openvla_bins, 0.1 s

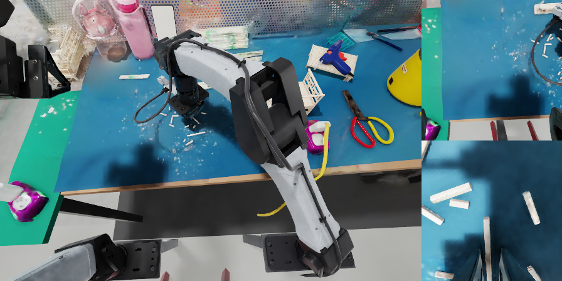R -62 -83 624, 0 43 90, 71 -63 30, 17. L -283 -87 306, -4 -4 100, 100 -3 3, 98. Camera 543, 0 -42 -91

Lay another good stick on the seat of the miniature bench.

128 128 128 129 129 128 0 128 128 128 128 128 128 255
